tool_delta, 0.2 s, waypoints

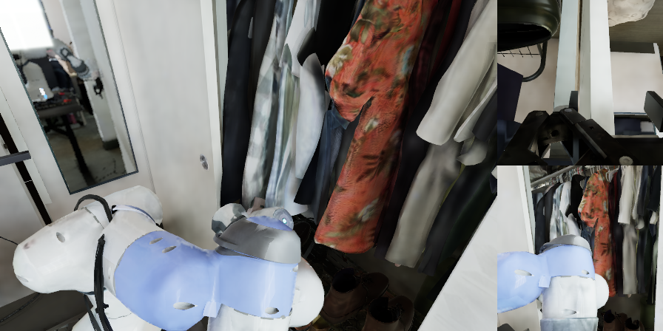R -55 767 770, -45 68 58, -79 1 -61, 65. Camera 737, 0 54 84, 100 0 0

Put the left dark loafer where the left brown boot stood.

R445504489502481503501
